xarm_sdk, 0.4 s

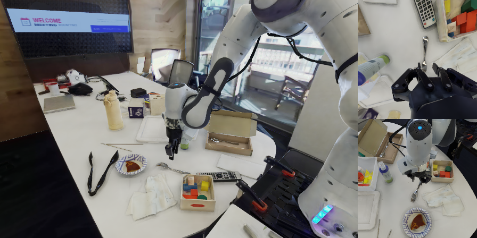R 559 94 96, 3 0 -100, -46 89 -2, 45. Camera 36 527 642, 67 -59 -46, -65 -76 2
arm.set_servo_cartesian([559.4, 94.3, 96.4, -179.0, 1.4, -152.9])
arm.set_gripper_position(433)

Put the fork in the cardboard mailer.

arm.set_servo_cartesian([559.1, 95.3, 61.7, -180.0, -0.1, -153.5])
